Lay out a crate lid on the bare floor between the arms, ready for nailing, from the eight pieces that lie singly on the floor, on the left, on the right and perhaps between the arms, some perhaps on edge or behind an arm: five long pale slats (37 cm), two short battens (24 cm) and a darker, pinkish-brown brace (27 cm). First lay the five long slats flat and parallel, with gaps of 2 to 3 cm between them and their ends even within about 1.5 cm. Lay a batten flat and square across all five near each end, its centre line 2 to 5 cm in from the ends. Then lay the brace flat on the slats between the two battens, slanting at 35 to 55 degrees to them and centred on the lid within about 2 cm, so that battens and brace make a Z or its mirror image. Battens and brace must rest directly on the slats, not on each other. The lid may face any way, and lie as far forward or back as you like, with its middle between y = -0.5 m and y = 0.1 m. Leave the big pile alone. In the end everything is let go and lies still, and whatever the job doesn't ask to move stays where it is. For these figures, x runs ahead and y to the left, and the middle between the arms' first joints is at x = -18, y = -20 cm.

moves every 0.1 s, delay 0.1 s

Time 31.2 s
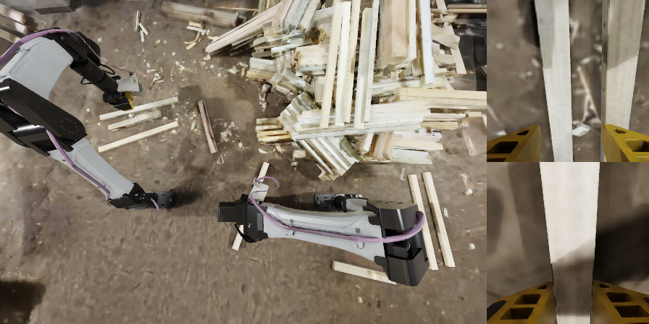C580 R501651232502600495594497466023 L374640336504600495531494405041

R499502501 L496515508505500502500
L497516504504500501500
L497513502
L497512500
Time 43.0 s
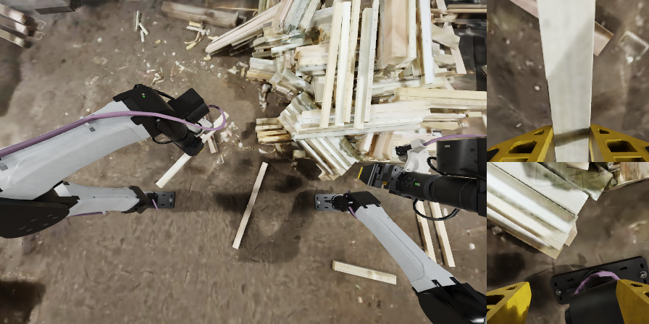C580 R594608259501598520597504476061 L455625282498600500581502442023

R535512497494482491500 L525498466500485500490
R534512494492482494500 L525498466501485500490
R534512493490482496500 L526498467501486500490
R535511492490482500500 L528499469501486500490
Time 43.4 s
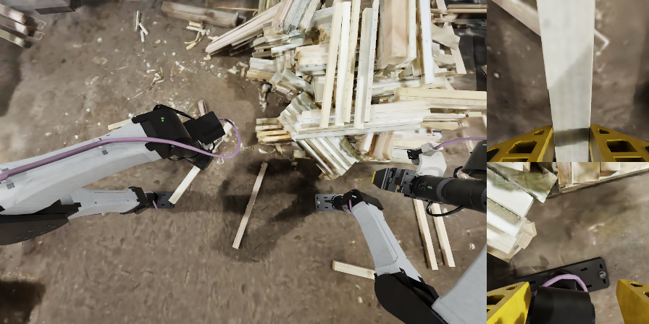C580 R608610255511599513597492479061 L464625271498600501586503450023

R535510491491482502500 L529501471500486500490
R537507491493482503500 L529506471500487501490
R538503492496482503500 L529509470500488502490
R540499493498484503500 L530510470500490501490
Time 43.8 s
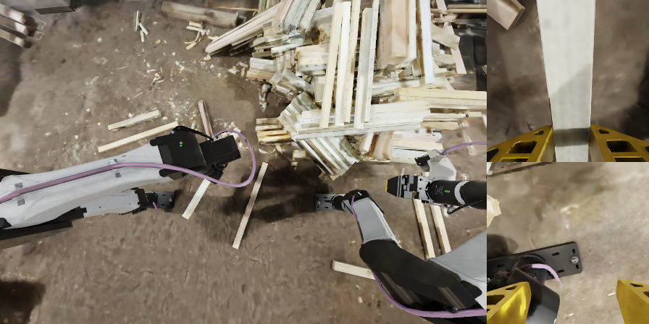C580 R618612248507600500599493486061 L474625260498600502590503457023

R543497492500485502500 L531511471500490500490
R543497491501486502500 L530512472500491500490
R543498489501488502500 L530514472500492500490
R544499489502489501500 L529516472500493499490
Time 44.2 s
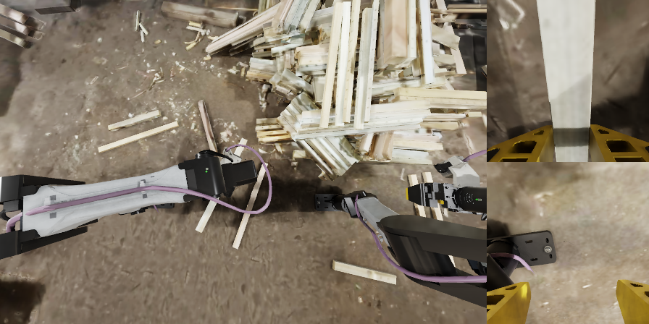C580 R631610242503600497600497492061 L483628251497600502592504462023

R544500488502490501500 L528518471500493499490
R543501487502491500500 L525519474500494499490
R544503486502492500500 L523520476500494499490
R543505485502493500500 L519520482500495499490
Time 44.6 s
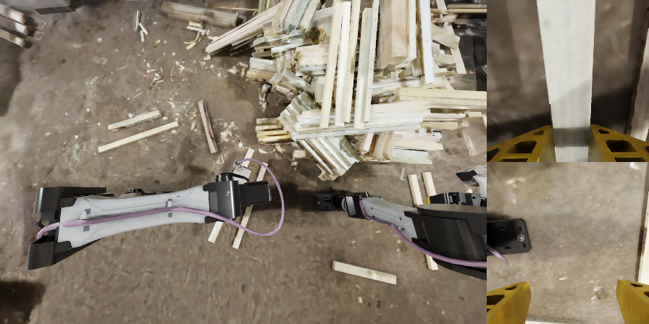C580 R644610237501600497600499496061 L491633242498600502594503465023

R544507483502493500500 L516519486500495499490
R543509482501494500500 L512518491500496499490
R543511482501494500500 L509517494
R542513481501494500500 L505513497
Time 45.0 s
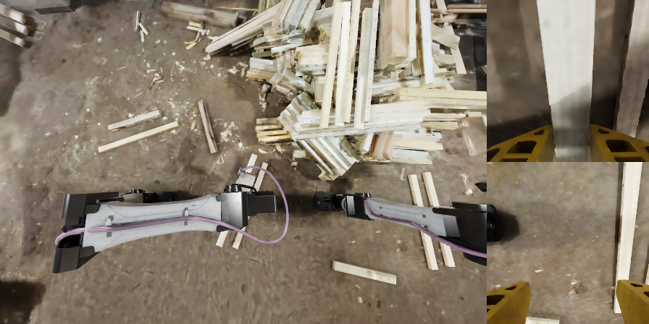C580 R656611230501600497600499499061 L495637238500600503595501468023

R542515480501495500500 L501511498
R541518480502495500500 L498510498
R538519481502496500500 L497510498500500503490
R528517487502496500500 L496510499500500504490
